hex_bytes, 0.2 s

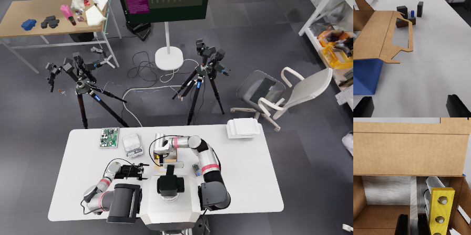R -127 1276 303, -1 100 0, -100 -1 -1, 8. L -247 1336 160, 88 47 1, 1 0 -100, 87. Camera 1442, -1 91 42, 100 1 0

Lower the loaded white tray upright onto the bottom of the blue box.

80C800930800800800FFF800800800800800800000
